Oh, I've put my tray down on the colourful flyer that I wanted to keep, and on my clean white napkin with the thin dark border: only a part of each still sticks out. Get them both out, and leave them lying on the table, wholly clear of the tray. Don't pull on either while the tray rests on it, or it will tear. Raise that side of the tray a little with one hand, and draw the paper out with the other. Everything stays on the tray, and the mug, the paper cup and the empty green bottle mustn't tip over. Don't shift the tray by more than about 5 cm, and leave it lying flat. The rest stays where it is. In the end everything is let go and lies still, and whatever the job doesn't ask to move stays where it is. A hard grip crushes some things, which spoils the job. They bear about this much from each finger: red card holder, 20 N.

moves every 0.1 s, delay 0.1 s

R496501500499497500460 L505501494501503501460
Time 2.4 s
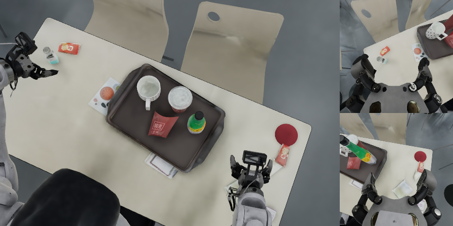C577 R566829291513558581599501483121e534807166 L392826377562557554566499425120e361816269

R492503499498495499460 L511503489502506501460
R487505498497493499460 L520505481503509501460e482497485
R482507498497492499460 L525506475503511502460e477496481
R482507498497492499460 L523509473502511504460
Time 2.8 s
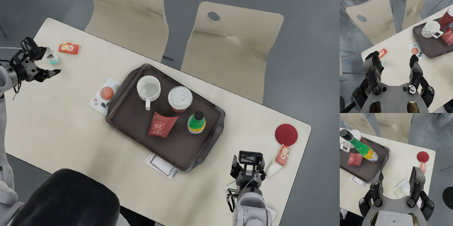C577 R562830291508559580600499491070e535805166 L398827372566556550559503419069e358816266

R482507497497492498472 L524508474503511502460
R482507497497492498488 L525507474503510502460e486496484
R481508497496492499500 L526508473503510502468e482494484
R488506498497495499500 L515507481502507502485
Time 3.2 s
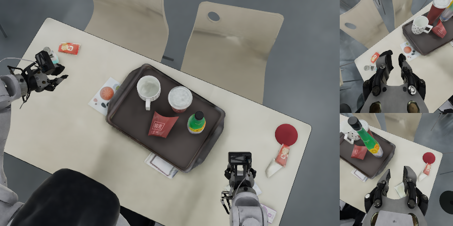C577 R555833290500562578600497502035e536804165 L408829362571556543547509412008e354815260

R488505499498495499500 L516507481501507501500
R484506499498493499500 L522506478503509502500e486494492
R482507499497492499500 L527507473503510502500e483491491
R489504499498495499500 L516507481501507502500
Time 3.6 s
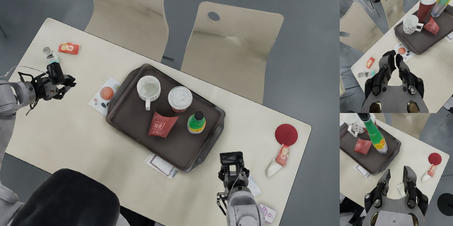C577 R549836289494565575599496511035e537803165 L416832354574556537536513408000e350813257

R489504499498495499500 L517506482502507501500
R484506499498493499500 L521507478503509502500e488492497
R481507499497492498500 L527508472503510501500e483490498
R489505499498495499500 L516507481502507502500
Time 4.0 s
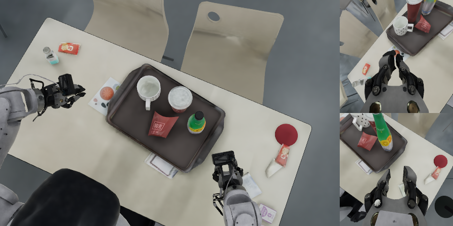C577 R543838289489568573598495520035e538802165 L424834346577556530525517405000e346811255

R489505499498494499500 L517506481501507502500
R486507499498493499500 L521506478503509502500e489492504
R483508499497492498500 L527507473503511501500e486489507
R490506499498495499500 L516507481501507502500
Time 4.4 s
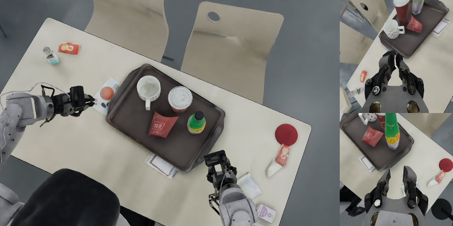C577 R537841288483570569596495529035e540802167 L432837338579557524514521403000e342809256

R490505499498495499500 L517506482502507502500
R486508499497493499500 L522507478503509502500e491491510
R483509499497492498500 L528507473503510501500e489489515
R490506499498495499500 L516506482502507502500
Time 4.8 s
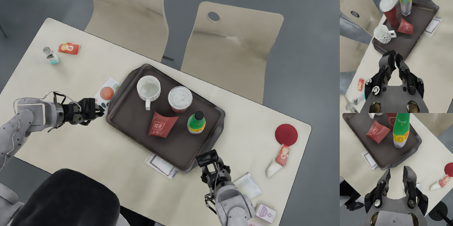C577 R532843288478573565592494538035e541802169 L440840330579558517503525403000e340806259

R490506499498495499500 L517505482502507501500
R487509499498493498500 L522507479503509501500e497494516
R484511499497492498500 L527508473503511501500e498493520
R490507500498496500500 L516506483502508502500
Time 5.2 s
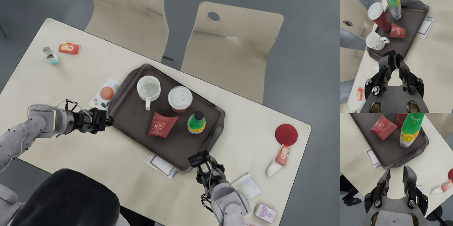C577 R527847287474575560588494546035e541802171 L448843321580559510491528404000e338804263

R490506501499496500500 L517505483502507501500
R487509500498493499500 L522509480503508501500e506500515
R484511499497492499500 L527511474502510501500e508501518
R491507500498495499500 L516507485502507502500
